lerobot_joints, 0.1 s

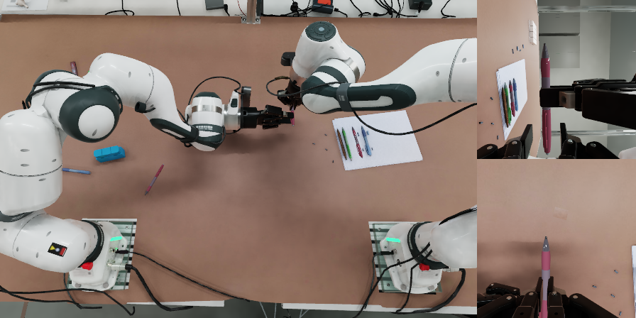R joints 11 20 30 -115 -14 132 50, 454 -137 152, 0 0 -100, -1 -100 0, 9. L joints -18 49 -29 -106 -118 123 76, 412 -124 146, -1 -100 0, 0 0 100, 36. Camera -38 56 1038, 32 0 -95, 0 -100 0
{"right_j1.pos": 11.4, "right_j2.pos": 20.0, "right_j3.pos": 30.4, "right_j4.pos": -114.9, "right_j5.pos": -13.6, "right_j6.pos": 131.6, "right_j7.pos": 49.8, "right_grip.pos": 10, "left_j1.pos": -17.6, "left_j2.pos": 49.0, "left_j3.pos": -28.9, "left_j4.pos": -105.7, "left_j5.pos": -117.5, "left_j6.pos": 123.3, "left_j7.pos": 76.3, "left_grip.pos": 40}

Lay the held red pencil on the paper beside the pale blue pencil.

{"right_j1.pos": 10.4, "right_j2.pos": 18.8, "right_j3.pos": 30.6, "right_j4.pos": -116.7, "right_j5.pos": -12.9, "right_j6.pos": 132.4, "right_j7.pos": 48.6, "right_grip.pos": 1, "left_j1.pos": -16.5, "left_j2.pos": 47.9, "left_j3.pos": -28.8, "left_j4.pos": -107.6, "left_j5.pos": -117.3, "left_j6.pos": 122.5, "left_j7.pos": 76.6, "left_grip.pos": 40}
